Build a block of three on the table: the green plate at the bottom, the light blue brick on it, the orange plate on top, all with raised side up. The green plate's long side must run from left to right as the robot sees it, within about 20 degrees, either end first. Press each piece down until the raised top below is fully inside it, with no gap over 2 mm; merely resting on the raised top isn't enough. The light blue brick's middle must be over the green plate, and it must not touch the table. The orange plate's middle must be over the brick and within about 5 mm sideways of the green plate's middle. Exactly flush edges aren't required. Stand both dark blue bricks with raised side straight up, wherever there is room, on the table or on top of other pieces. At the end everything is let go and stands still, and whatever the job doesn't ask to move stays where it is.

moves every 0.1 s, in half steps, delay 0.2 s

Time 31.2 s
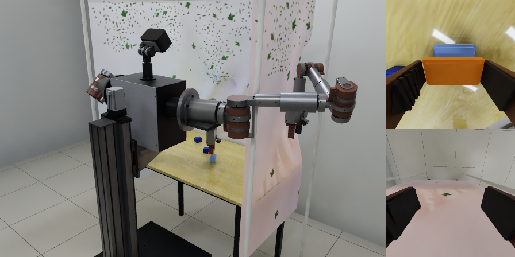C521 R615644602500600497437498423072e633595533 L529709704500600500482500402064e456649725

L510510494501500503490
L504508496
L503508499
L500508500
L500508500
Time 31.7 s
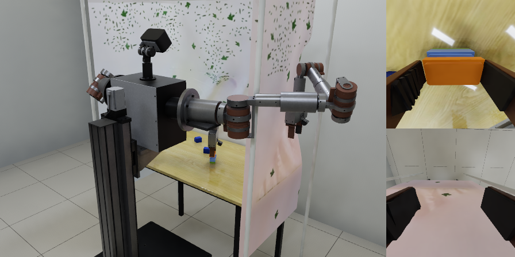C521 R615644602500600497437498423072e633595533 L531712703499600500482500402064e457649722

L500504500
Le498508495
hold
hold
hold
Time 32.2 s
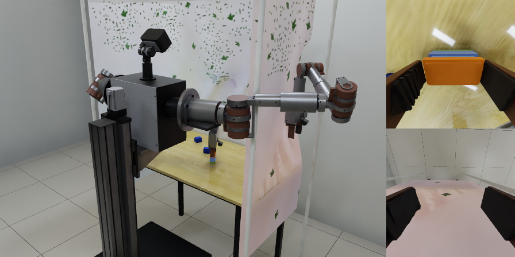C521 R615644602500600497437498423072e633595533 L531713703499600500482500402064e457649722

hold
L502502501
L504502502501502498490
L502502501
L500504500
L500504500
L500504500
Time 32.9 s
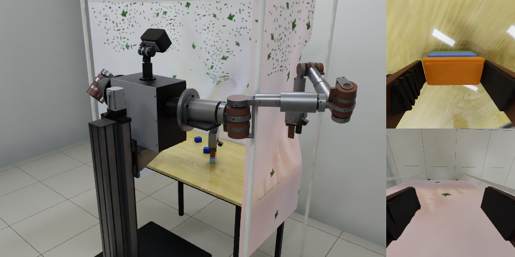C521 R615644602500600497437498423072e633595533 L531713703500600501481500402064e457650721

L500506500
L500506500
L500504500
L500504500
hold
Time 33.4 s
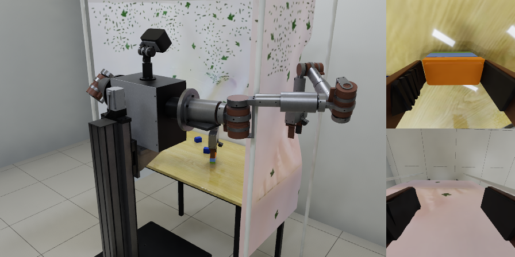C521 R615644602500600497437498423072e633595533 L532714703500600501481501402064e457650721

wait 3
L500494500
L500486500
L501486503
L500490504498498499490
L498500504
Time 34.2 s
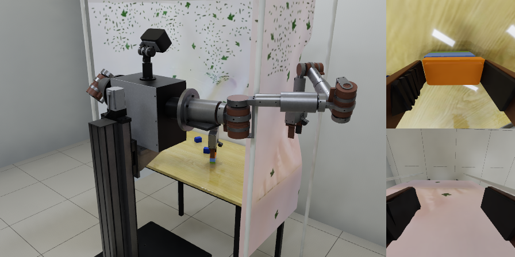C521 R615644602500600497437498423072e633595533 L531713702500600500481500402064e457650721

L499506502
L500506500
L500506500
L500506500
L500506500
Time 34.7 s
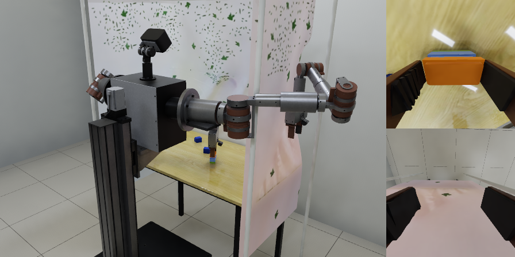C521 R615644602500600497437498423072e633595533 L531712703500600500482500402064e457650722

L500506500
L500506500
L500506500
L500504500
L500502500
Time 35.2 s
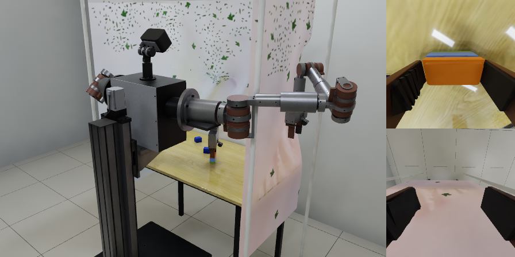C521 R615644602500600497437498423072e633595533 L531714703500600500482500402064e457650722

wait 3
L500506500
L500508500
L500506500
L500504500
L500496500
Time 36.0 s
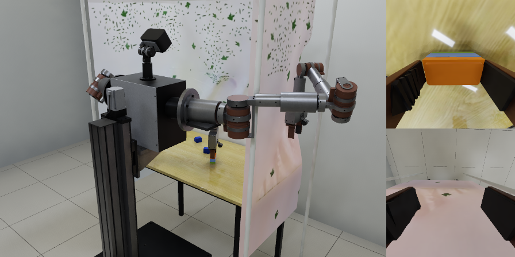C521 R615644602500600497437498423072e633595533 L531715703501600500482500402064e457651721

L500490500
L500486500
L502482501
L502490501
hold
hold
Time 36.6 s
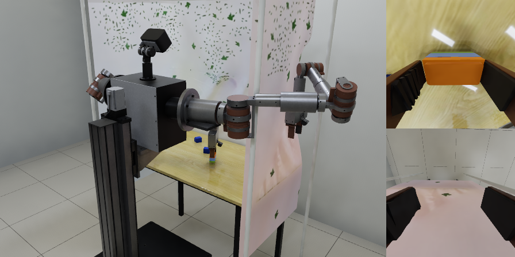C521 R615644602500600497437498423072e633595533 L531713703500600500481500402064e457650722

hold
L500500500500490500490
L500500500500480500490
L500500500500460500490
L499502497499440502490
L499504497499422502490
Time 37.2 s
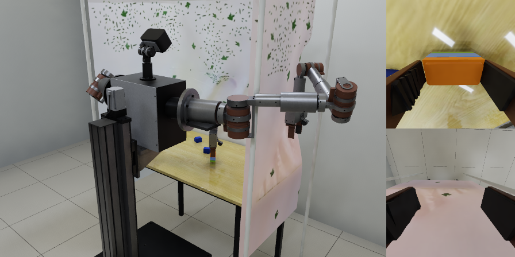C521 R615644602500600497437498423072e633595533 L531712704500600500500500400064e457651721

L501502498502408501490
L499508497500418500490
L500512496500434500490
L499510497500456500490e502494510
L499508497498476499490e500488522
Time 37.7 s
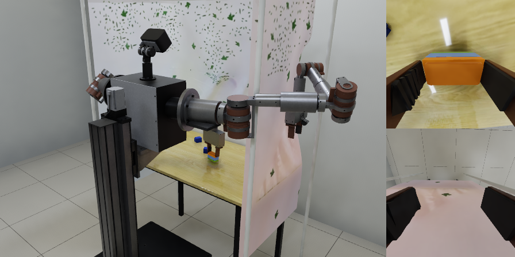C521 R615644602500600497437498423072e633595533 L531714704499600501569501428064e457653716

L500504504502488501490
hold
hold
hold
hold
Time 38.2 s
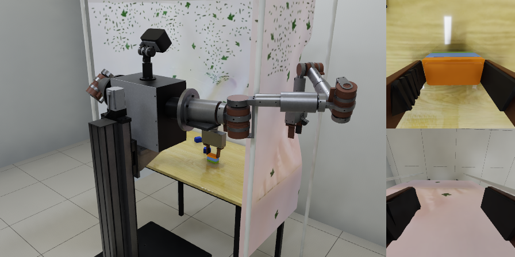C521 R615644602500600497437498423072e633595533 L531715703499600500577501436064e457653717

L500500500500500500514
L500500500500500500509
hold
hold
hold
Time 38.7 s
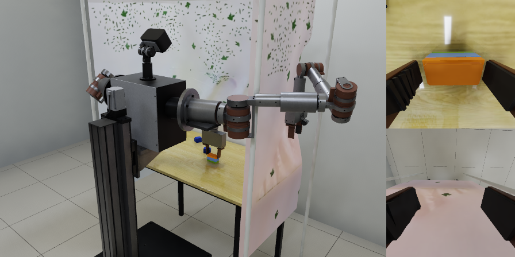C521 R615644602500600497437498423072e633595533 L531715703499600500577501436073e457652717

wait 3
L500488500
L500478500e504484518
L498468508499510502500e506474528
L498460521501520503500
L495474536501534503500
L493490546501548503500
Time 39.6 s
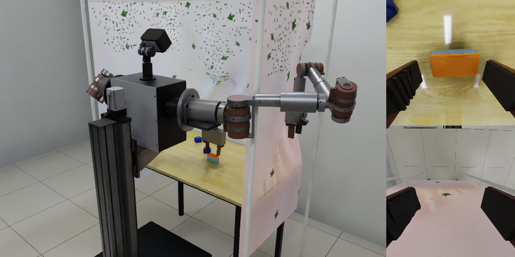C521 R615644602500600497437498423072e633595533 L531709704498600500572502431073e458649722

L490500564499562506500
L487504574498574508500
L487504579498574508500
L487504574496572507500
L488504563497558505500e494492517
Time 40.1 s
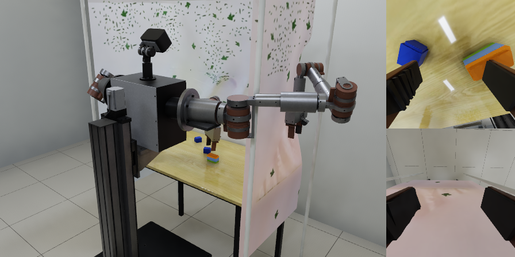C521 R615644602500600497437498423072e633595533 L528708721492600501516502401073e457643730

L491504549496544503500e495500509
L495504529496530503500
L498500517499516502500
L500500509500506500500
hold
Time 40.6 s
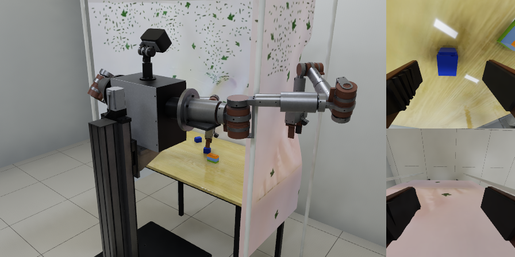C521 R615644602500600497437498423072e633595533 L526709732490599502479499402073e456640734

hold
hold
L497514501499502502482
L496530503499502502482
L496538503500502500493
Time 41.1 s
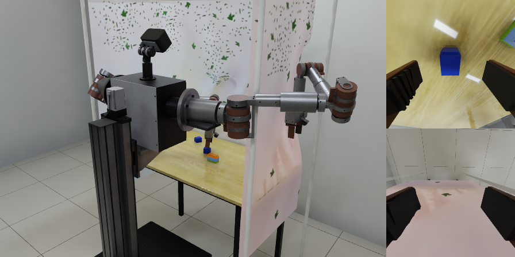C521 R615644602500600497437498423072e633595533 L526710733490599502477499403061e456640735

L496544503
L496538503
L496528500
L498520499e500516487
L500514500e500512487
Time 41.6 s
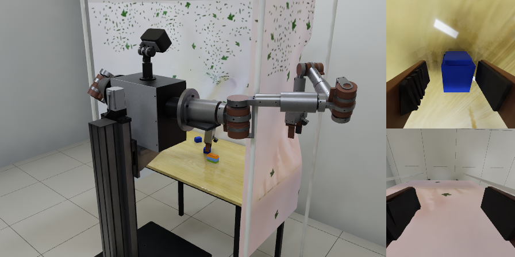C521 R615644602500600497437498423072e633595533 L525719734490599502477500403055e455642733

L501506498
hold
hold
hold
L500500500500502500466
L498500499500502500466
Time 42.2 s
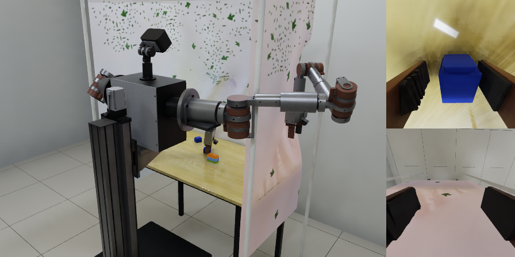C521 R615644602500600497437498423072e633595533 L525721734490599502476500403055e455644732

L500500500500500500487
L500502500500500500489
L500500500500500500489
L500500500500500500489
L499492497496502500490
L499482497491504500490
L500476496481510497490
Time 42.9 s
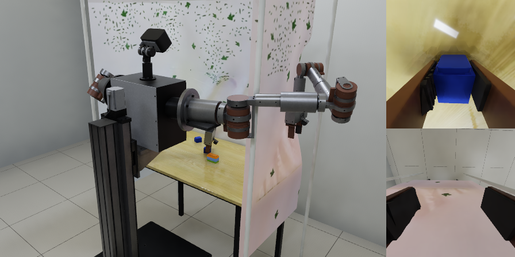C521 R615644602500600497437498423072e633595533 L525721733490599501475498403032e455644733

L498474495471512495490
L497484492462516490490
L499494488455520486490
L497498487454516481490
L496496489452514476490
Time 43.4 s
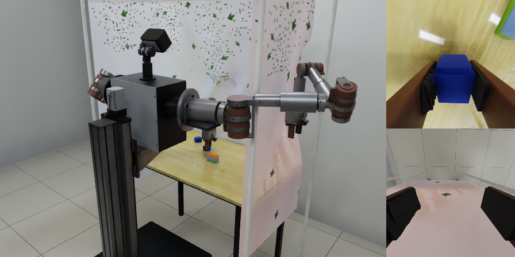C521 R615644602500600497437498423072e633595533 L524717730494596472459472413032e452643738

L496496489454514470490
L495498488456512467490
L495498488460506464490
L497496487461502462490
L496498487463498457490
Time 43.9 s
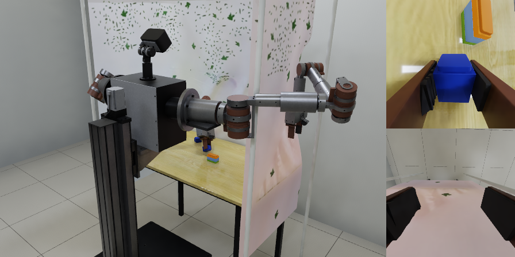C521 R615644602500600497437498423072e633595533 L524715726515574434438455436032e443649743

L496496487467494454490
L495498488475488452490
L495502488480484452490
L493498487484480452490
L492502485488476453490
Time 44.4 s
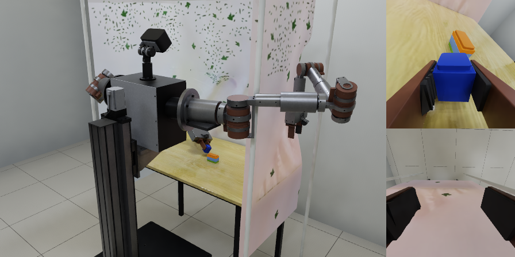C521 R615644602500600497437498423072e633595533 L524713723542543420424469443032e429664742

L489514486492476458490
L495514488497474465490e454560423
L496518489499480475490e471542434
L498520495500484482490
L499516497500490491490
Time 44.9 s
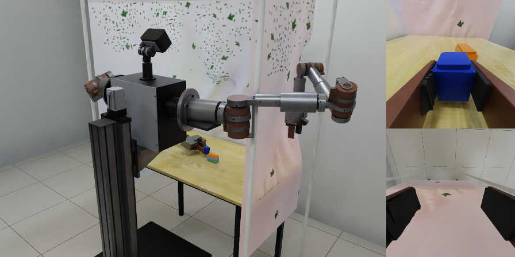C521 R615644602500600497437498423072e633595533 L522716721572513432432496427032e412684727

L497514496
L500506500
hold
hold
hold
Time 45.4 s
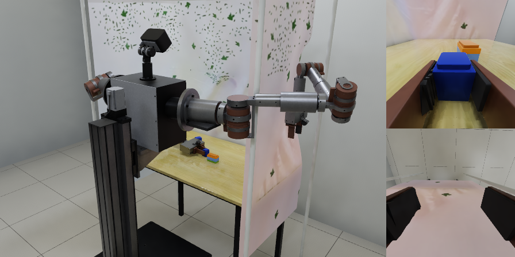C521 R615644602500600497437498423072e633595533 L522718721576510435435499424032e410686722

L500500500500500500523
L500500500500500500523
L500500500500500500508
hold
hold
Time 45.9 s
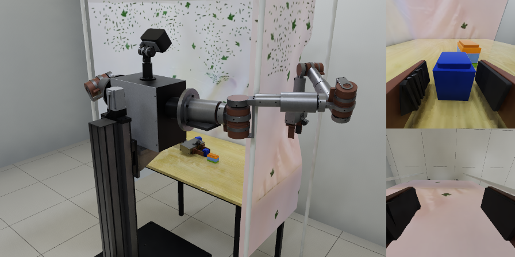C521 R615644602500600497437498423072e633595533 L522718721576510435435499424054e409686722

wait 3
L492492507
L484482514
L477476520502500505500
L469472525504500511500
L477478520506500519500
L485488512507500530500
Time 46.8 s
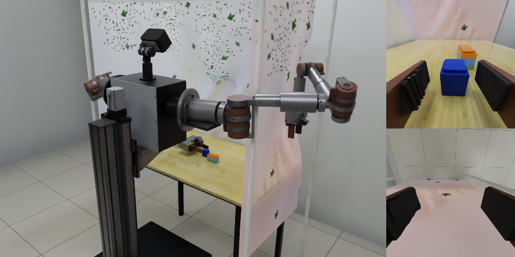C521 R615644602500600497437498423072e633595533 L518712725575513436435497424054e406687724

L488492519511494539500
L491494531517486547500
L494496548517478547500
L494494564518472545500
L492494579520462539500e516492508
